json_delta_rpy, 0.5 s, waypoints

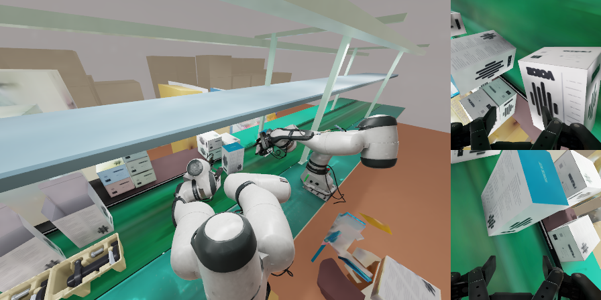R 383 -108 188, 68 25 -69, 73 -37 58, 70. L 393 319 189, 56 -50 -66, -12 74 -66, 70. Camera -245 678 790, 67 -52 -53, -61 -79 1

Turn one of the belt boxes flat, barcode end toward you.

{"right": {"position": {"x": 64.1, "y": 1.1, "z": -56.7}, "rotation": {"roll": 10.6, "pitch": -5.3, "yaw": 13.5}}, "left": {"position": {"x": 55.8, "y": -103.0, "z": -30.7}, "rotation": {"roll": -7.9, "pitch": 6.6, "yaw": 14.2}}}
